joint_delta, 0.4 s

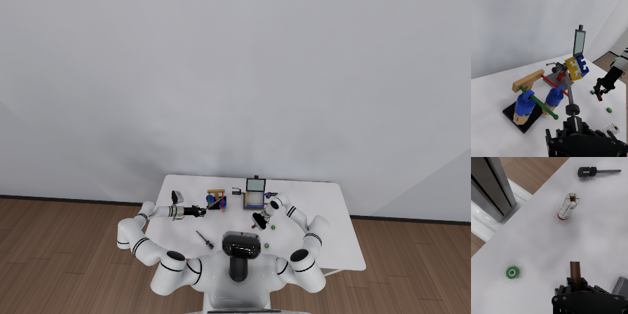R joints 40 92 -123 -83 67 77 -80, 307 -134 87, -2 25 -97, 83 55 12, 17. L joints -33 -65 153 54 9 59 -86, 361 208 178, 24 -78 -58, -78 -51 36, 26. Camera -102 11 1281, 63 -1 -78, -1 -100 0

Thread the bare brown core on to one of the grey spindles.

R508489523438469505605483 L477454528486525519497474
